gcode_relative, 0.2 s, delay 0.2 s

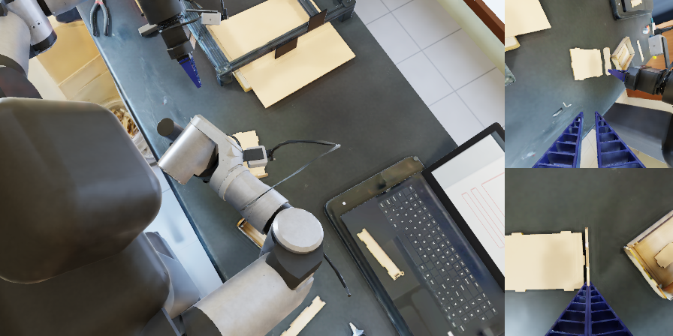R 292 32 34, 31 -13 -94, -41 -91 -1, 3. L 340 252 149, -3 -75 -66, -35 -61 71, 17. Camera 159 -212 1043, 17 24 -96, 81 -59 0

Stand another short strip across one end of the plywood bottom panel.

T1 G91 G1 X-0.2 Y0.3 Z-2.0 A0.0 B0.0 C0.0 S0.0
T2 G91 G1 X0.0 Y0.0 Z0.0 A0.0 B0.0 C0.0 S16.4
